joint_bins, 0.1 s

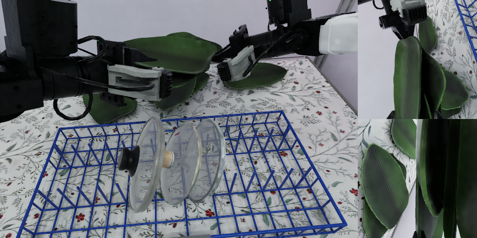R joints 17 127 103 -9 -43 -108, 530 -116 181, 38 83 -41, 27 33 91, 2. L joints -41 101 77 1 8 79, 395 32 245, 60 -70 -39, -43 13 -89, 37. Camera 37 -11 486, 69 -1 -73, -6 -100 -3

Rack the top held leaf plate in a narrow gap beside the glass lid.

128 128 128 128 128 128 0 128 128 128 128 128 128 97
